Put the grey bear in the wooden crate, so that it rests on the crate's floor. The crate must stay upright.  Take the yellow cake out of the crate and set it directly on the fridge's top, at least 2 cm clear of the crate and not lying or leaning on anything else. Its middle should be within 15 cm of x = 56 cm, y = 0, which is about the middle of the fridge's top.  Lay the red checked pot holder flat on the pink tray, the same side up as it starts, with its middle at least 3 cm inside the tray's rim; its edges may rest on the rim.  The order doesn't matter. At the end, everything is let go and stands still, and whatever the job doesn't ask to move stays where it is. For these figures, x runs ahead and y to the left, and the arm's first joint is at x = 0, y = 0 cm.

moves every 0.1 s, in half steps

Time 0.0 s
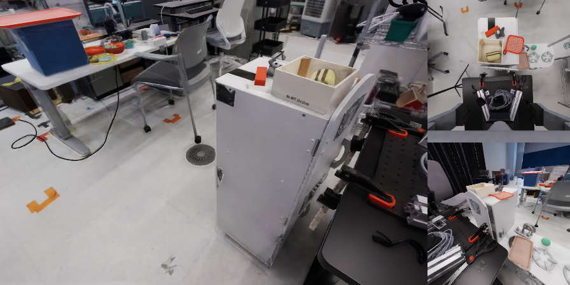C541 R594484347500600500566500575079e681397272

R494518528492498506500
R490534558484496512500
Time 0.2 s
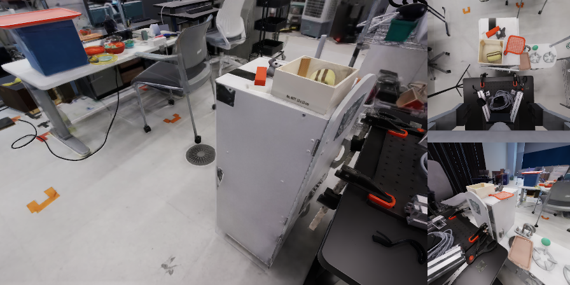C541 R594486350497600496566504575078e679396275

R484554590478496516500
R480556598476496516500
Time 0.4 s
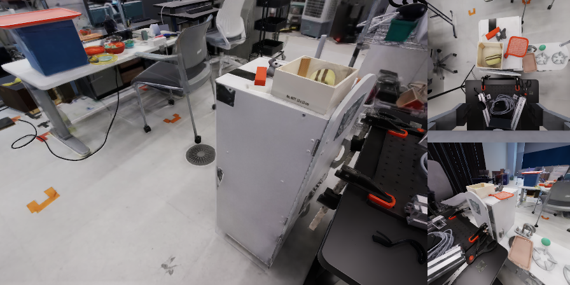C541 R593492359492599488564514575078e671392285

R476556598474494518500
R476554598474494520500
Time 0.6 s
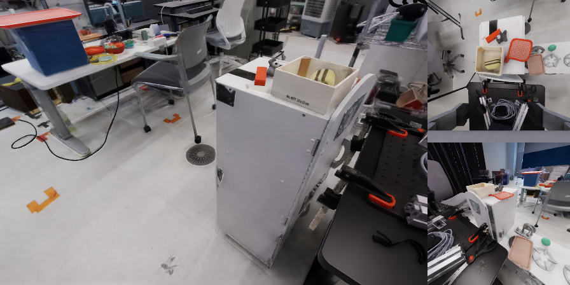C541 R591498369486597479561526575078e661391296

R476554600474494520500
R478554596474494518500
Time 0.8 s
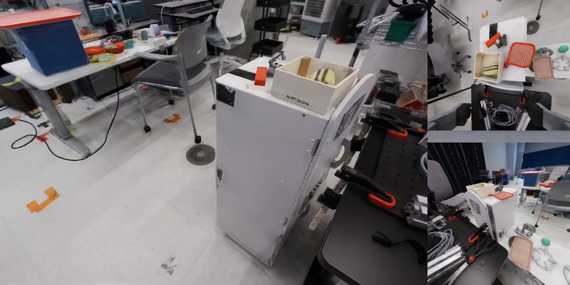C541 R589504379480593469558537573078e650393307

R478554600474494518496
R478556600474494520500
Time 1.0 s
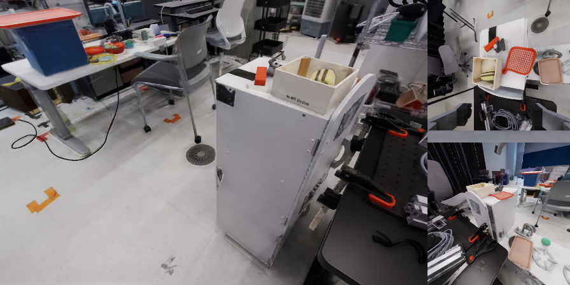C541 R587510389474588461554547570074e639397318

R478554600474494520500
R480554602474494518500
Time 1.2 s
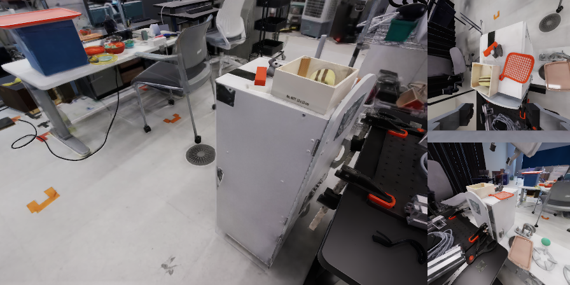C541 R585516400469582452549557566071e630405330

R480558596474494518500
R482564592474494520500
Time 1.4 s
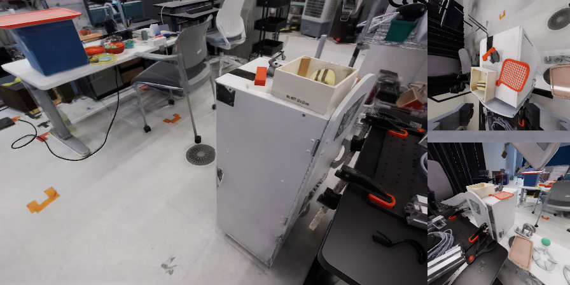C541 R584523409465575444543566561071e625416342

R488570576476494520500
R492572564478494518500
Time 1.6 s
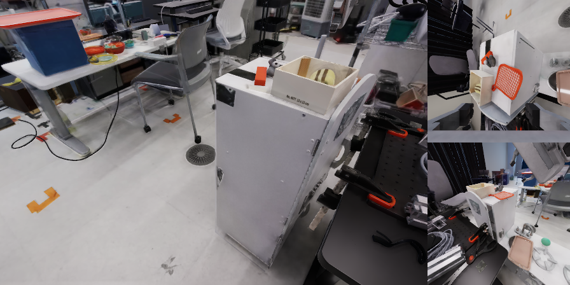C541 R583531416461567437537574556071e624428352

R496566544480496514500
R498560534482496512500
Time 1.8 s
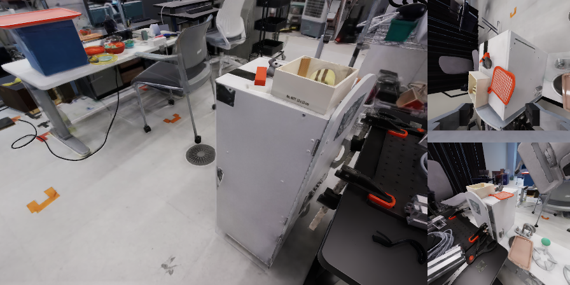C541 R583538420459560432533580551071e625439360

R500548524486496510500
R500542518490498508500
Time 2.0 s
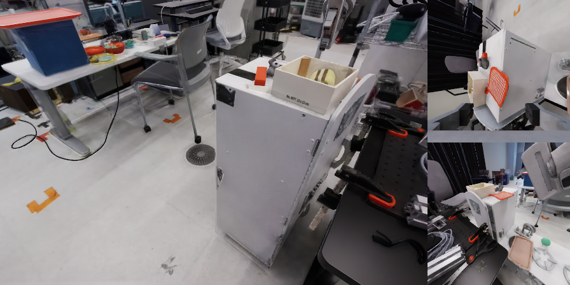C541 R584544422457556429529583547071e627446364

R498522510496500504500
R498504504
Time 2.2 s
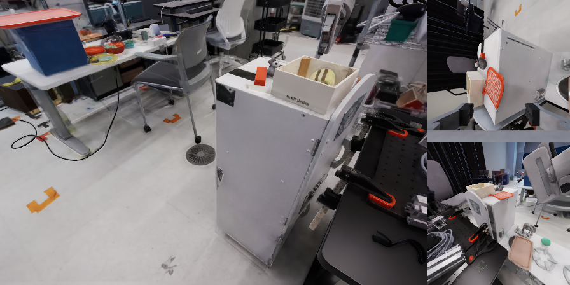C541 R584546423457554428528584546071e627450365

R496492500
hold
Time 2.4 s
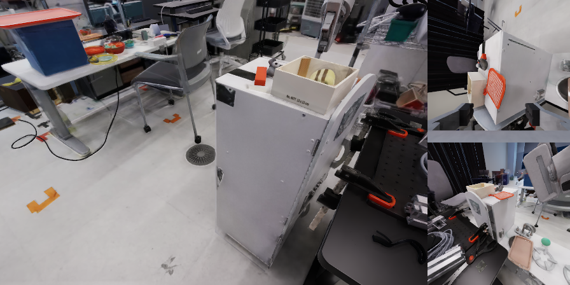C541 R583545423457555428528584547071e627449365

R500504498
hold
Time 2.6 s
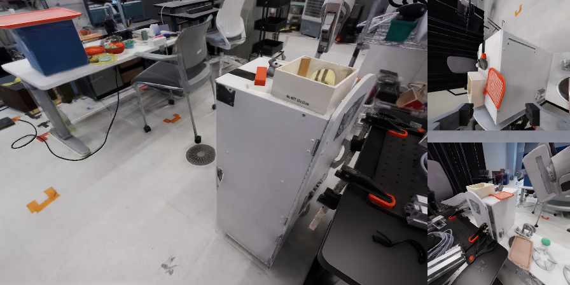C541 R583545423457554428528584547071e627449365

hold
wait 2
R494512490486498508495
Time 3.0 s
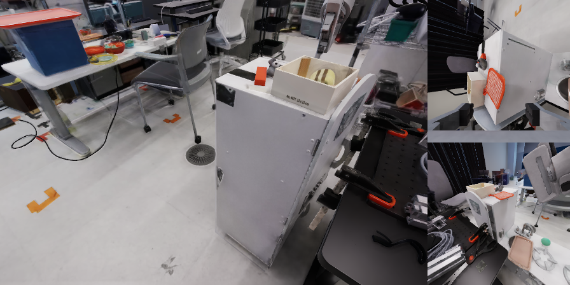C541 R583545422457553427527585546071e628451365

R488522480474498516495
R486534478468502518490
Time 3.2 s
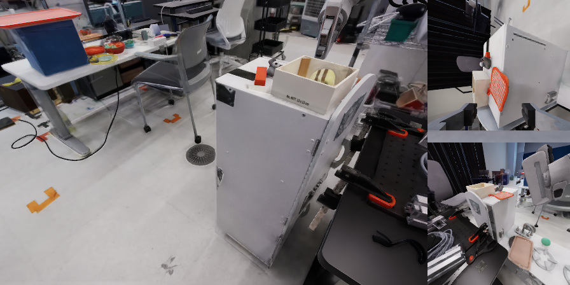C541 R582549419454542422522591536062e629457368

R488530482470502518500
R482516478472500518495
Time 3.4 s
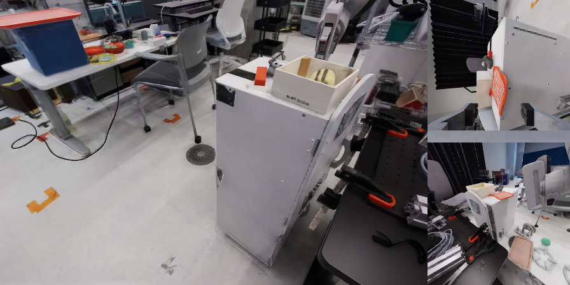C541 R581551417451530418515595526059e632465370

R478518478472500516492
R478518470476500512495
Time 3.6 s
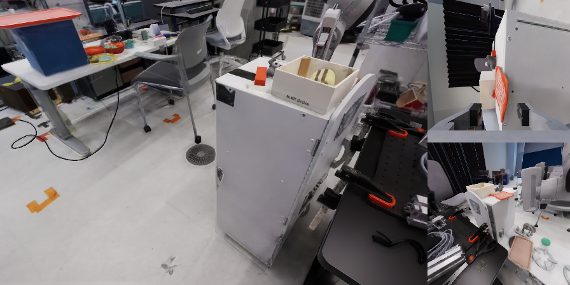C541 R579553415450521416511598518049e633471370

R478512468482500510496
R478502472488500508491
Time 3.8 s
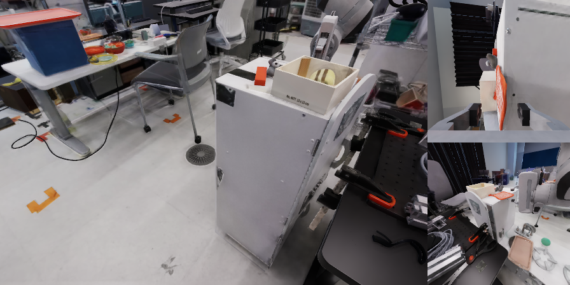C541 R576555410449512415507599510043e633475370

R482500478490500506495
R492502490494502502490
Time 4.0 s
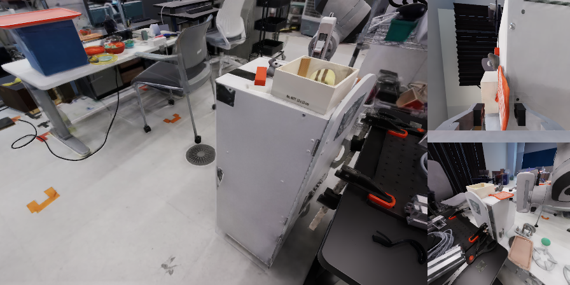C541 R575555409450509414505600508041e633476370

R498500498498502502490
R500496502500502500490
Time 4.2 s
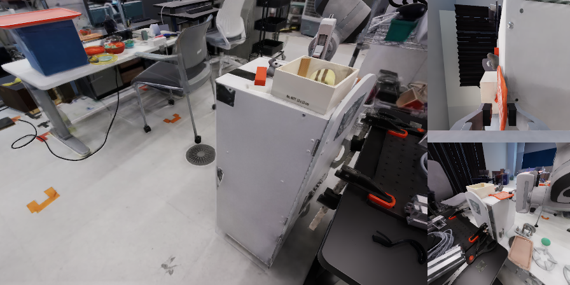C541 R575555408449508414505600507020e633476370

R500496500500500500490
R500498498500500500490
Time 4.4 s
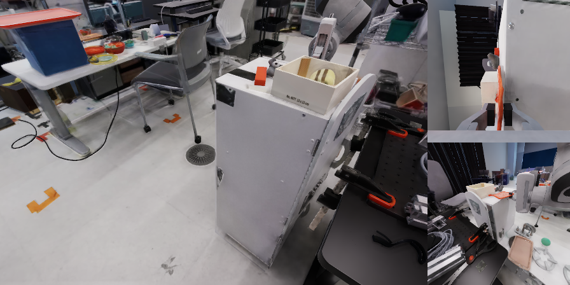C541 R575555408449508414505600507011e633476370

R498498498500500500495
R500498500500500500495
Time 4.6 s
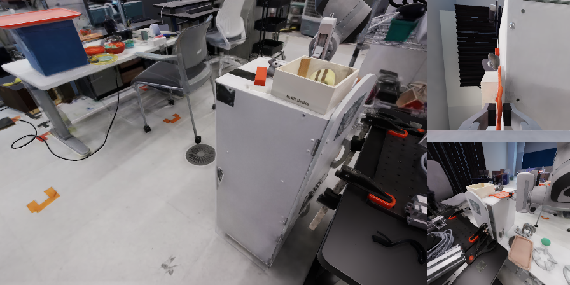C541 R575555408449508414505600507007e633476370

R500500500500500500495
hold
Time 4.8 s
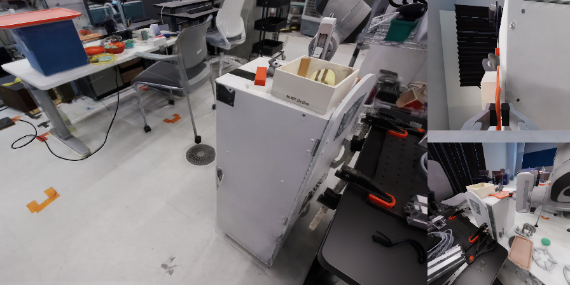C541 R575555408449508414505600507005e633476370

hold
R500500500500500500495
R510478510502500500495
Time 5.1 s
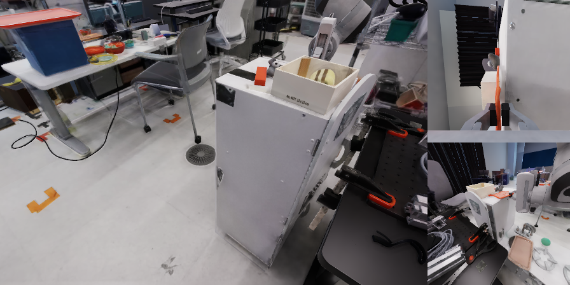C541 R575555409449509415505600507005e633475370

R518454518502500498495
R528458526504502498505
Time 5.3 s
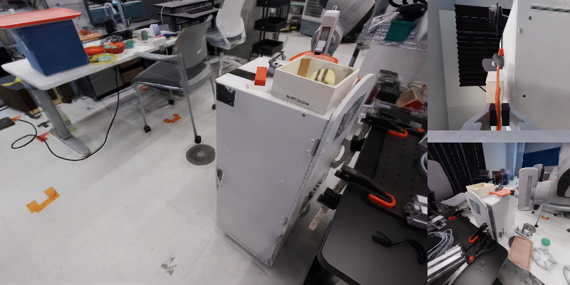C541 R577549411449510415505599509005e634472371

R526482522504504498500
R518506512502504498500
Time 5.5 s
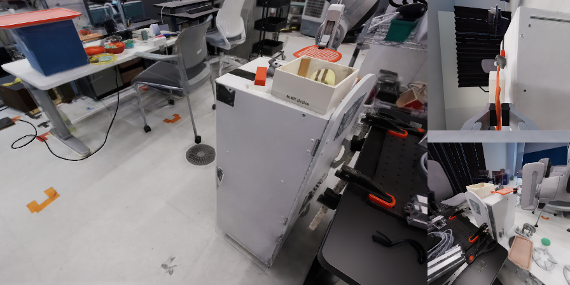C541 R580548413447512416506599510005e636470371

R512504510
R510496512504500498500
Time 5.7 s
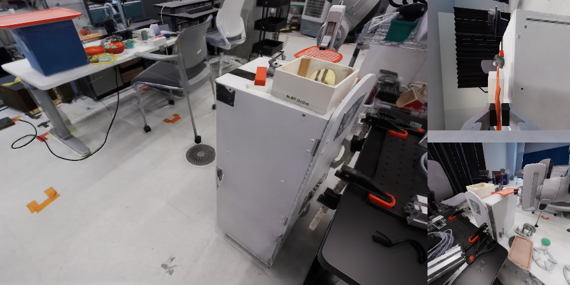C541 R581548414447513416507599511005e636470371

R512496512
R512496510502500498500
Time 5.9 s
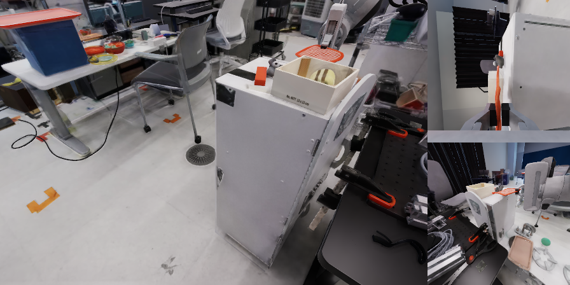C541 R582548416447514416508599512005e637470371

R510498510502502498500
R510496510
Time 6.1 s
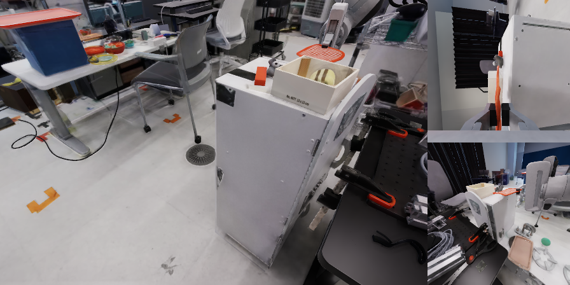C541 R583548417446515417508599512005e638470372

R506498506
hold
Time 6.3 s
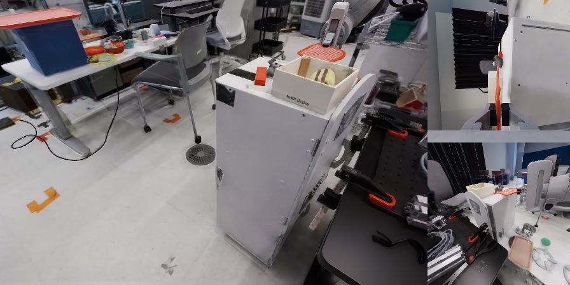C541 R584548417446515417509599512005e638470372

hold
hold
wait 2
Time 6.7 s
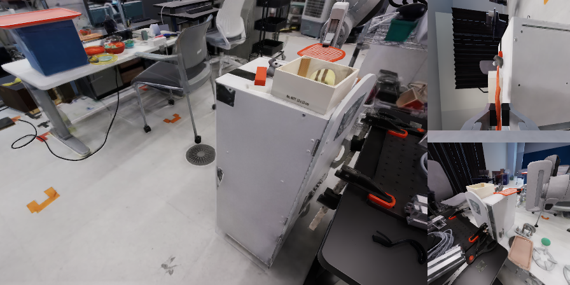C541 R584548417446515417509599512005e638470372

hold
hold
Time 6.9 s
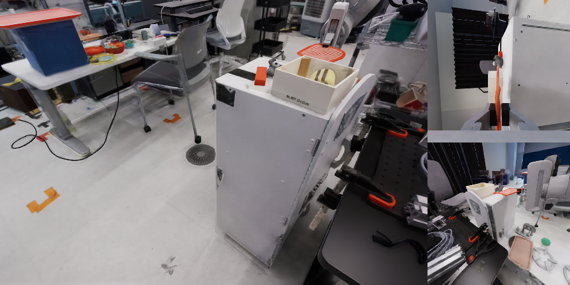C541 R584548417446515417509599512005e638470372

hold
R524504516506508494500
R548508532508518488500
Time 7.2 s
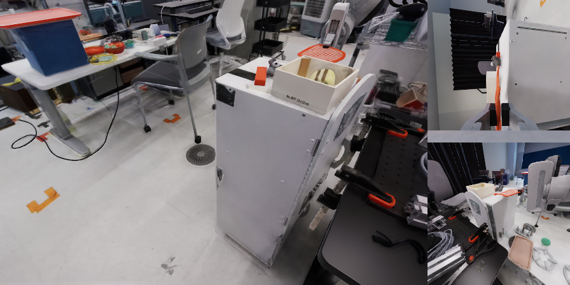C541 R587549419444519419513598514005e639469372

R548502528506516492500
R544502524506516492500
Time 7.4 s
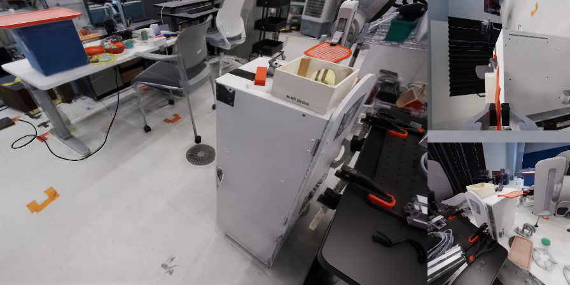C541 R592548422440521423515598515005e641466372

R540514528508518488500
R548510532508520488500
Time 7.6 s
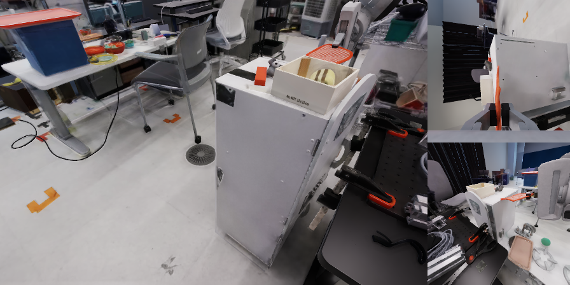C541 R595551425437527427521596517005e642464372

R554518530508522488500
R550536528510526484500
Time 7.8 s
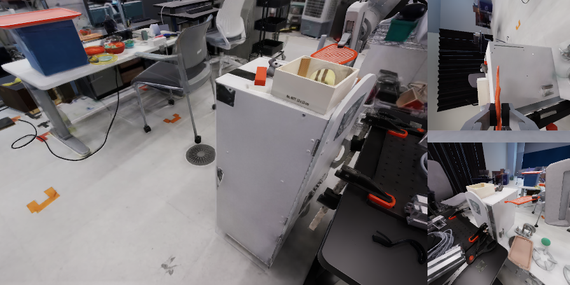C541 R603553430432534435529594518005e645461372

R530530514508520488500
R520536506508518490500
